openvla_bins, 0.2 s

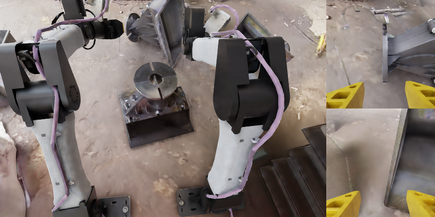R 204 -274 621, 68 -39 62, 67 68 -30, 49. L -188 -326 645, 47 -46 75, 88 20 -43, 44. Camera 572, 5 -43 -90

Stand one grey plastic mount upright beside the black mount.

139 123 136 128 139 151 120 136 116 139 131 130 129 86
